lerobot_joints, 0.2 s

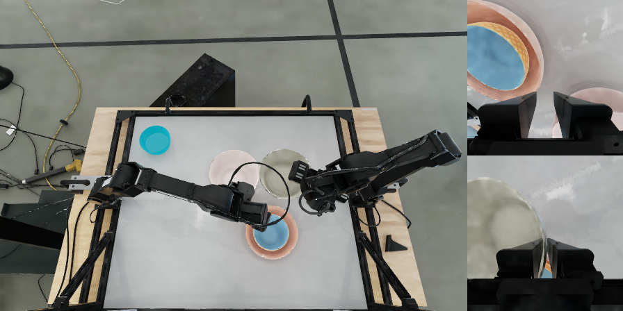R joints 17 70 63 -74 21 -55, 2 -231 181, 30 24 -92, -30 -90 -33, 4. L joints -12 129 112 -58 -14 -75, -73 -38 104, 18 -32 -93, 45 87 -21, 22. Camera -284 -2 1008, 42 0 -91, 0 -100 -1
{"right_j1.pos": 16.5, "right_j2.pos": 69.5, "right_j3.pos": 63.2, "right_j4.pos": -73.8, "right_j5.pos": 21.2, "right_j6.pos": -55.4, "right_grip.pos": 6, "left_j1.pos": -12.2, "left_j2.pos": 128.6, "left_j3.pos": 112.0, "left_j4.pos": -57.8, "left_j5.pos": -14.0, "left_j6.pos": -75.3, "left_grip.pos": 27}

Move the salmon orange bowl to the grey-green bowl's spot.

{"right_j1.pos": 16.5, "right_j2.pos": 69.5, "right_j3.pos": 63.2, "right_j4.pos": -73.8, "right_j5.pos": 21.2, "right_j6.pos": -55.4, "right_grip.pos": 0, "left_j1.pos": -13.9, "left_j2.pos": 130.4, "left_j3.pos": 110.9, "left_j4.pos": -54.9, "left_j5.pos": -17.7, "left_j6.pos": -73.2, "left_grip.pos": 26}
